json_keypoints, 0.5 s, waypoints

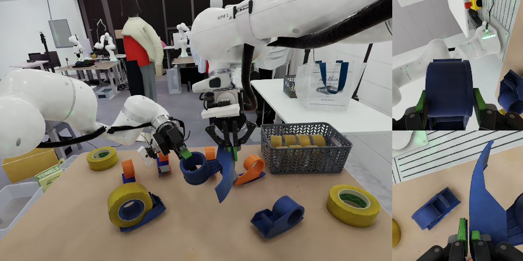R 384 -120 249, -37 -4 -93, 16 98 -11, 4. L 411 -6 213, -86 -49 -16, 27 -18 -95, 51. Camera -93 -56 569, 89 5 -45, 2 -100 -7
{"right": {"points": [428.3, -115.1, 360.4, 381.7, -132.4, 250.5, 385.6, -108.5, 247.7]}, "left": {"points": [514.1, 52.6, 232.1, 420.8, -12.3, 179.8, 401.4, 0.3, 246.6]}}

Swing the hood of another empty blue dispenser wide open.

{"right": {"points": [427.4, -114.8, 361.0, 381.0, -130.0, 250.9, 384.2, -110.3, 248.7]}, "left": {"points": [515.0, 52.7, 231.7, 425.0, -13.9, 168.6, 399.3, 2.1, 255.7]}}
